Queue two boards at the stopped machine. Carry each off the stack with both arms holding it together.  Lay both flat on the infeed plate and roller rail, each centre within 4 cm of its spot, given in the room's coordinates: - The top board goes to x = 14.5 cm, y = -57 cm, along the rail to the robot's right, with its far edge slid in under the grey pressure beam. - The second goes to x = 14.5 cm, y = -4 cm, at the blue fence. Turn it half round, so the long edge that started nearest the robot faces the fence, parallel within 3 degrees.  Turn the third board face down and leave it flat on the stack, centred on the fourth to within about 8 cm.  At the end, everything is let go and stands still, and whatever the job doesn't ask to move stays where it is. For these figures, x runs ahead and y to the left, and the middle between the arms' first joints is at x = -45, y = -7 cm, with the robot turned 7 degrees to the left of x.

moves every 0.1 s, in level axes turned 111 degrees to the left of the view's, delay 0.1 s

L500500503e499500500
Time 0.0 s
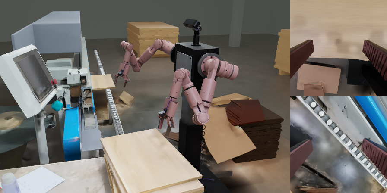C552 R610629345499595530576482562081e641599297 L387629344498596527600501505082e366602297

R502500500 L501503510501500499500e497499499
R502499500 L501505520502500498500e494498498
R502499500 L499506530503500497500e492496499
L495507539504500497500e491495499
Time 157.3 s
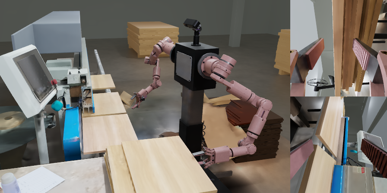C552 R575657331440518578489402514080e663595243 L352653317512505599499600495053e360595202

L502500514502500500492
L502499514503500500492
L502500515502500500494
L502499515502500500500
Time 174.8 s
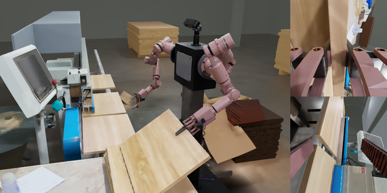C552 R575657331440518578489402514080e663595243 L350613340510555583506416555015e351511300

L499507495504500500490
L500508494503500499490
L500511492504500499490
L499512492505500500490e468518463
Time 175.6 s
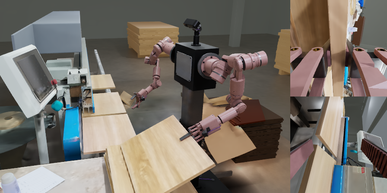C552 R575657331440518578489402514080e663595243 L349621335512544589505410543016e327524274

L500511494505499500490
L501512495505499499490
L501512495505500499490
L500512495505500499490
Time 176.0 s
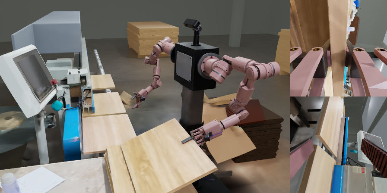C552 R575657331440518578489402514080e663595243 L350626332512537592504407537016e321534260

L501513495505500499490
L501513495505500499490
L501512495506500499490
L501508497504500500490
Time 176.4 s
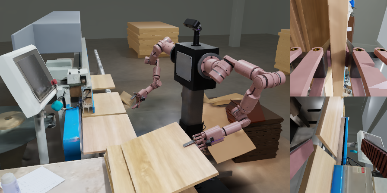C552 R575657331440518578489402514080e663595243 L349632330512530595503404529016e320545250

L502508498503500500490e501518495
L501511497504500499490e502523493
L502513497505500499490
L502513497505500499490
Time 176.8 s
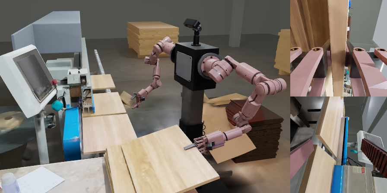C552 R575657331440518578489402514080e663595243 L350636329512524596503403524016e320555245

L502514496505500499490
L502513497505500499490
L502511497505500499490
L502510498504500500490
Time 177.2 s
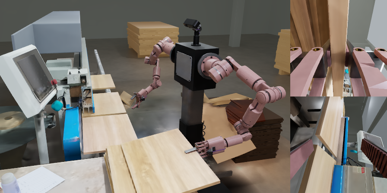C552 R575657331440518578489402514080e663595243 L350642327513516598502401516016e323566241

L502510499504500500490
L502509499504500499490
L502508499503500499490
L502507499503500500490
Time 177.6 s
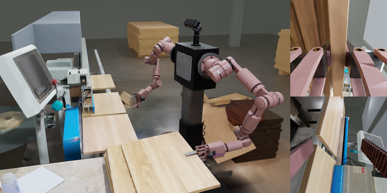C552 R575657331440518578489402514080e663595243 L350646327513511599501401511016e326574238

L501507499
L501506499502500500490
L501505499
L501505499502500499490
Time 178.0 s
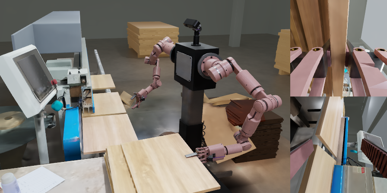C552 R575657331440518578489402514080e663595243 L351648326512507599501400507016e328579238

L501504499
L502504500502500500490
L501504500
L501503500
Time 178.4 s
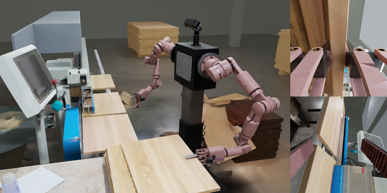C552 R575657331440518578489402514080e663595243 L351650326512505599501400505016e330583237

L501502499
L501502499501500500490
L501503500e503507504
L501503500501500499490
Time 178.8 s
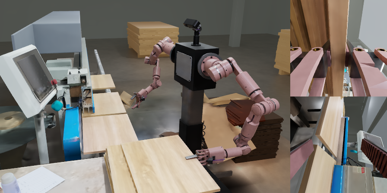C552 R575657331440518578489402514080e663595243 L351651326512504599500400504016e331585237

L501502500
L501502500501500500490
L501502499
L501502499501500500490
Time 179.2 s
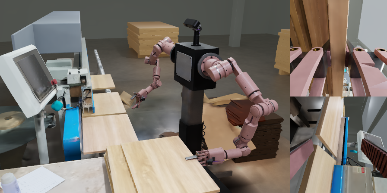C552 R575657331440518578489402514080e663595243 L351652326512502599500400502016e332587238

L501502500
L501503500501500500490
L500503500
L501502500
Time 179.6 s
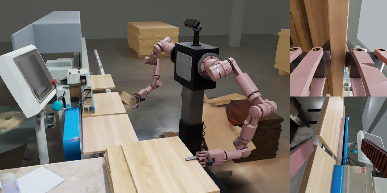C552 R575657331440518578489402514080e663595243 L351653326512501599500400501016e333589238

hold
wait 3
L500501500501500500530
L500500500501500500530
L501500499500500499525
